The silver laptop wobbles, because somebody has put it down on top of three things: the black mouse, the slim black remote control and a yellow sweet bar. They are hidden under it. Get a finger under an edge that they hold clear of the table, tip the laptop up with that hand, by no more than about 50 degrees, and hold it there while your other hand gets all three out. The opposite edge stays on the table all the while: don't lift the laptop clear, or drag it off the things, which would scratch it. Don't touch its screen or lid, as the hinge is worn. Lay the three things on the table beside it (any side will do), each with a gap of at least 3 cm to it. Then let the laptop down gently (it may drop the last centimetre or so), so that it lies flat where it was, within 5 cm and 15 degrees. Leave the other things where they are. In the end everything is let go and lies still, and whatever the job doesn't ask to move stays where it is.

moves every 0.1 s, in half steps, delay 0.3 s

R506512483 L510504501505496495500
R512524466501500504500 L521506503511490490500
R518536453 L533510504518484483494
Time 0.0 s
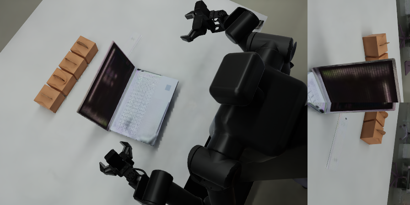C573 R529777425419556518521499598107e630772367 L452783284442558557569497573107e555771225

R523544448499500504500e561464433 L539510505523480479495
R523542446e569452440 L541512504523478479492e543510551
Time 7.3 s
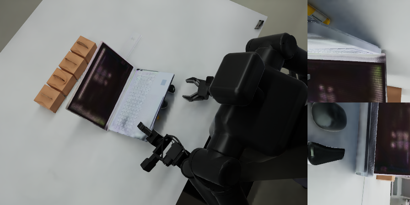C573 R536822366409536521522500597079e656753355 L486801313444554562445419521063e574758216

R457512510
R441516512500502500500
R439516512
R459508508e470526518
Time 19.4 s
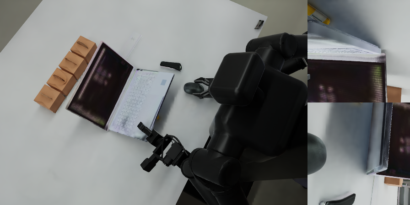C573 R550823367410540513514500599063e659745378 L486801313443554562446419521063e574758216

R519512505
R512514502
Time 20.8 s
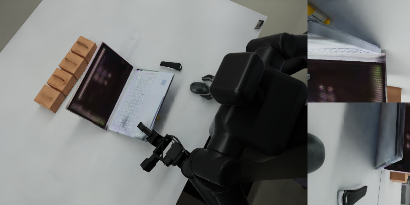C573 R558828370410541513515500599086e660744378 L486801313443554562446419521063e574758216

R512454498
R500446486
R486450474498496500500
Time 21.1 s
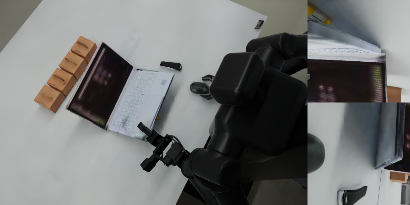C573 R558828370410541513515500599086e660743379 L486801313443554562446419521063e574758216

R465472464498494500496
R452496462500492500500
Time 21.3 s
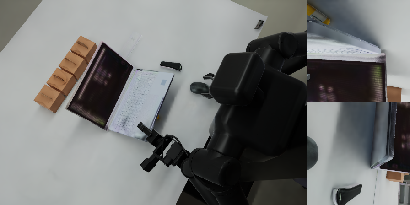C573 R558823370410541514515499599086e662740380 L486801313443554562446419521063e574758216

R442500458500492502493
R440502458500492502495
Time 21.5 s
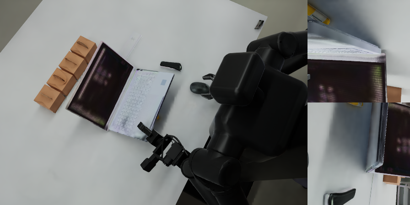C573 R556819367410541512513500599085e662738381 L486801313443554562446419521063e574758216

R440502458500494502494e483542466
R440502458500494502500e481542464
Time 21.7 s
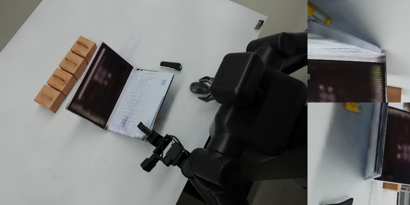C573 R551819363409542509510500600082e661741380 L486801313443554562446419521063e574758216

R442502458498494500494
R440502460498492502500
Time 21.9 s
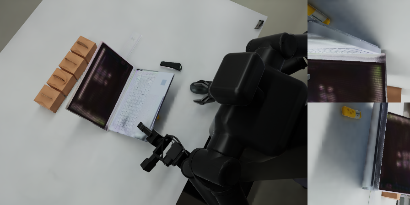C573 R546820358409541507507500600079e659745378 L486801313443554562446419521063e574758216

R440500458500492502494
R442504458500492500500
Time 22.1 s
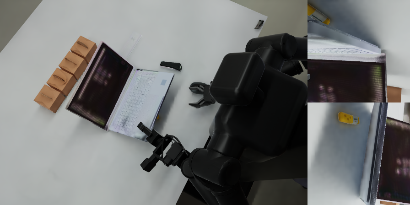C573 R540820354409542504505500600076e657749374 L486801313443554562446419521063e574758216

R442502458500492502495
R442502460500494502500
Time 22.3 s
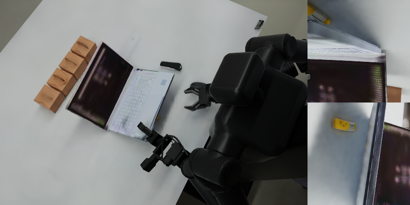C573 R534821349409541502502500600073e654753372 L486801313443554562446419521063e574758216

R464502475
R469502478500496500500
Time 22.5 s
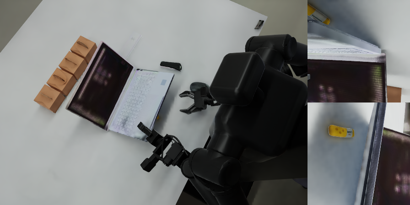C573 R530821346409542499499500600070e652756370 L486801313443554562446419521063e574758216

R468506476500494500500
R466502476
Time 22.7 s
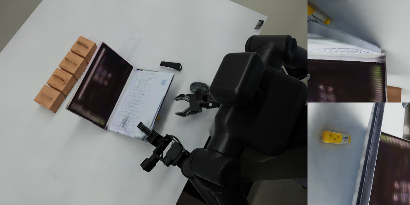C573 R524821341409541497497500600068e648761368 L486801313443554562446419521063e574758216

R478502485e485512480
R482502486500496500493
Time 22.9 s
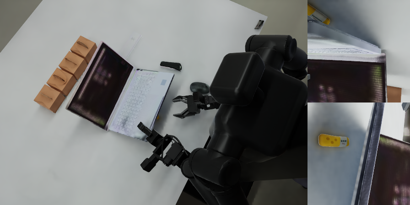C573 R521822339409541496495500600068e646763367 L486801313443554562446419521063e574758216

R484504488500498500493
R485504492502498500495
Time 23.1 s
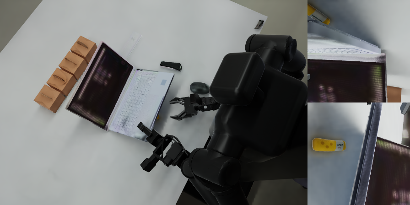C573 R518822337409541495494500600068e643764365 L486801313443554562446419521063e574758216

R487502492
R489500493
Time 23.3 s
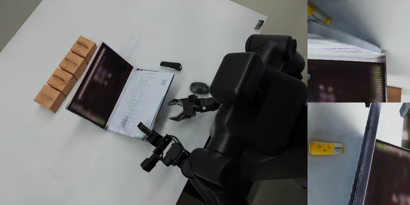C573 R516822336409541494493500600064e642765364 L486801313443554562446419521063e574758216

R491502491
R491502491500498500500
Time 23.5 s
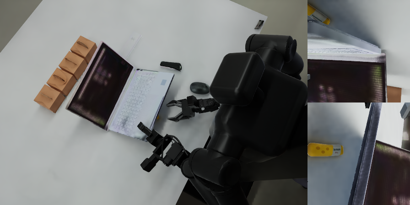C573 R515822335409541493493500600062e641766363 L486801313443554562446419521063e574758216

R491502493
R493502495
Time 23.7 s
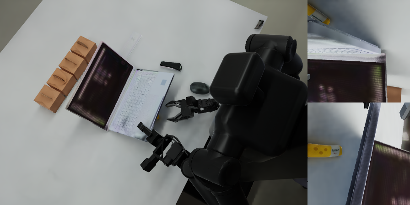C573 R514822334409541493492500600062e640767363 L486801313443554562446419521063e574758216

R495502497
hold
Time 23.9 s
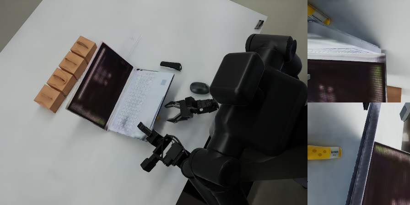C573 R513822333409541493492500600062e640767362 L486801313443554562446419521063e574758216

hold
hold
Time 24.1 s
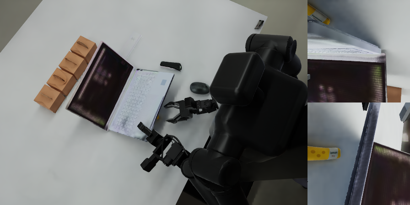C573 R512822333409540492492500600062e639768362 L486801313443554562446419521063e574758216

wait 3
R482506498500498500500
R463512497
R449514499500498500500
R447516497
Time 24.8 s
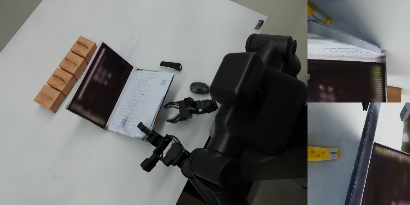C573 R512822333409541492492500600062e639768362 L486801313443554562446419521063e574758216

R464508499
R471506498500498500500e470514514
